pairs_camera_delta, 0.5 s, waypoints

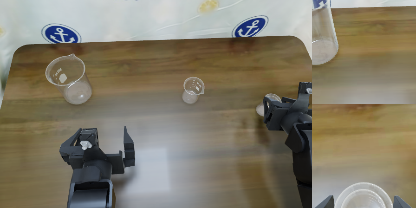R 331 -9 610, -1 -55 84, 100 2 3, 49. L -123 66 508, -7 -67 74, 100 -4 6, 99. Camera 610, 4 -42 -91

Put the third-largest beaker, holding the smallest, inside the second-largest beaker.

R: position x=-58 y=-40 z=-90 rotation rx=+1.6 ry=-4.3 rz=-8.5 grip=-11 | L: grip=-1
